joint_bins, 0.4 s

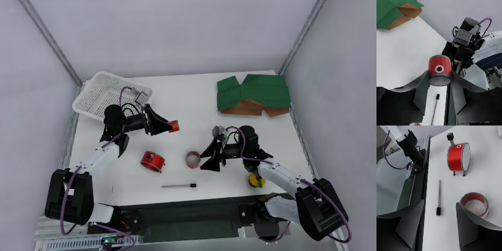R joints 22 71 27 21 -64 3, 195 -63 147, 3 99 -17, 90 -10 -42, 61. L joints -14 86 48 39 64 -42, 311 62 250, 20 -98 1, -73 -14 67, 41. Camera -85 13 959, 48 -3 -88, -6 -100 0

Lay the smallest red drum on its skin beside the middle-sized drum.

112 142 130 196 115 202 182 105 130 130 129 127 128 0
